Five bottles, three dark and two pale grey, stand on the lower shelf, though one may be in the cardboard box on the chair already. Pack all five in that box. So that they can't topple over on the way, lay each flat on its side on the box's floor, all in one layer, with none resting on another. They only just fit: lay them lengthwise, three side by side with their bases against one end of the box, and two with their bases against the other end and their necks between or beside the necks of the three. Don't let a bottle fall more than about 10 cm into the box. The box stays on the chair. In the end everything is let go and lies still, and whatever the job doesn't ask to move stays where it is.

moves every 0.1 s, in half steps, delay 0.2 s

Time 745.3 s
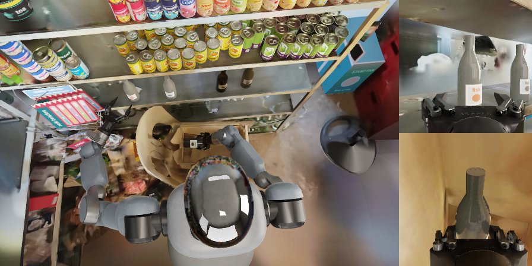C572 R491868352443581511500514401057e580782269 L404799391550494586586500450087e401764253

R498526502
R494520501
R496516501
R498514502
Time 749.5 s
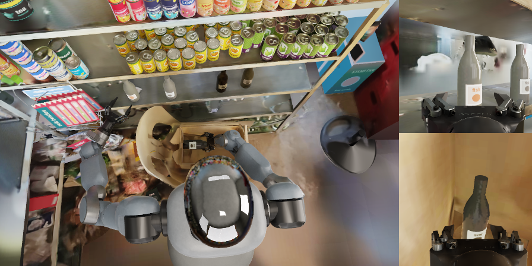C572 R502860352452584526512536407067e595778265 L404799391550494586586500450087e401764253

R530434504532484486500
R535436510532484486500
R532436511532484486500e544478477
R536440514532484486500e542476476
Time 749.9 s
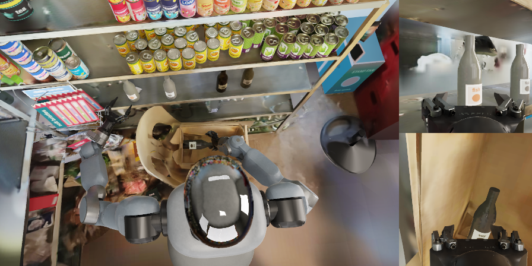C572 R509849354457582539524552418067e605774261 L404799391550494586586500450087e401764253

R533440516532484486500
R539440519532484486508
R535442516532484486508
R538444521532484485517
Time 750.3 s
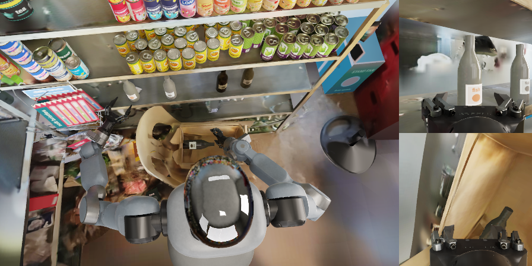C572 R519836358461574554541567438071e615767258 L404799391550494586586500450087e401764253

R537446520530484486513
R538448525530484486519
R538452525530484484513
R537454527530482484515e533466489
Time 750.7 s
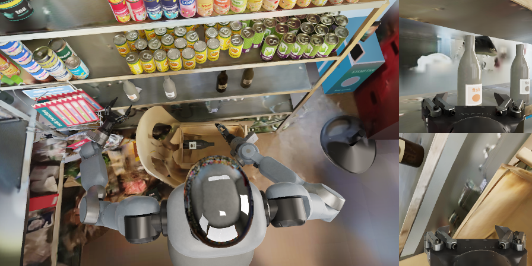C572 R526826363462566565553573457088e623760258 L404799391550494586586500450087e401764253

R537456527530482486509e531466488
R544460534530484486506
R543466536530484486500
R542472540532484486500
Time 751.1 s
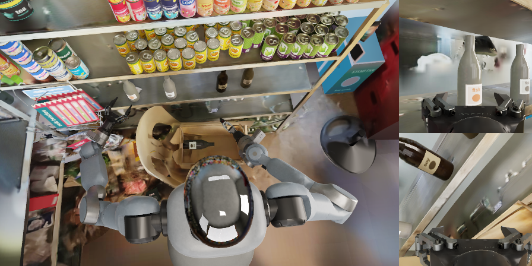C572 R535816370459553574567573485103e631752257 L404799391550494586586500450087e401764253

R544476540532484486500
R546478543530486486500
R547478545530486484500
R545478547532484486500
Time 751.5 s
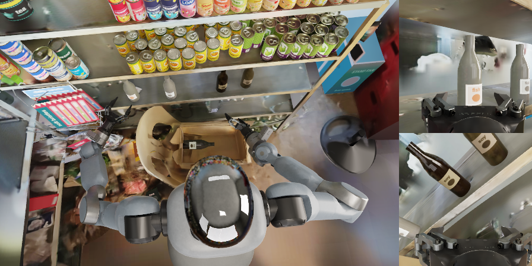C572 R542810377454540579574567509103e635746258 L404799391550494586586500450087e401764253

R547480549532484486500e503496505
R549482550532486486500e499504506
R549480550532486486500
R549484550532486486500
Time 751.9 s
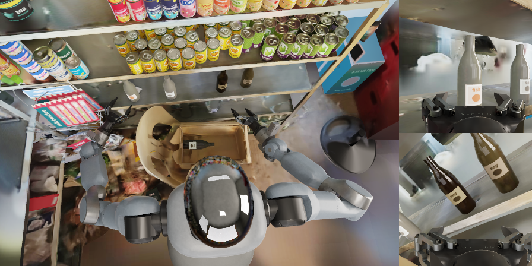C572 R549806385448527581576557531103e636744260 L404799391550494586586500450087e401764253

R548482551532486486500
R548488551532486486500
R548490553532486486500
R550494554531486488500
